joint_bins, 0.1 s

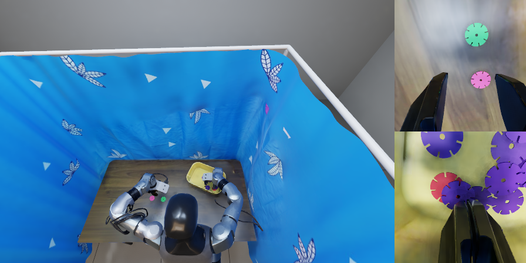R joints -84 -39 76 29 10 41 69, 332 -145 31, -1 1 -100, 99 -15 -2, 0. L joints -93 87 -89 -12 -17 19 -71, 251 211 96, -4 -10 -99, -97 23 1, 40. Camera -82 -58 1075, 64 4 -77, 4 -100 -2

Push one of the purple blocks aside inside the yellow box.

129 129 128 129 128 127 127 0 128 128 128 128 128 128 128 125
